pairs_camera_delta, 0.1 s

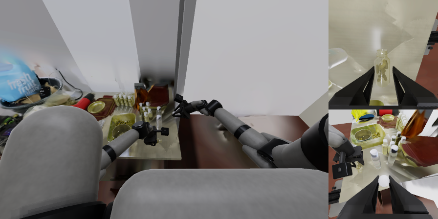R 62 25 754, -76 31 57, 22 -70 68, 24. L -65 197 764, 19 67 71, 4 72 -69, 44. Base. Camera 706, 0 -69 -72

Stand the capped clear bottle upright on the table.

R: rotation rx=+0.0 ry=+0.0 rz=+0.0 grip=-4 | L: position x=+7 y=-4 z=-2 rotation rx=+0.2 ry=-4.5 rz=+5.3 grip=+1 | base forward=+0 left=+0 turn_left=+0.0
